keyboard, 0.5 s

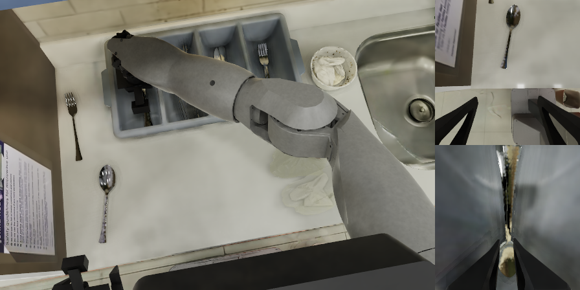R -206 953 456, 0 100 7, -99 1 -16, 21. L -268 881 -34, -9 82 56, 99 -1 16, 89. Camera 991, 0 96 29, 100 0 0

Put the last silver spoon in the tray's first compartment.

R> a1 r25 s9 k1
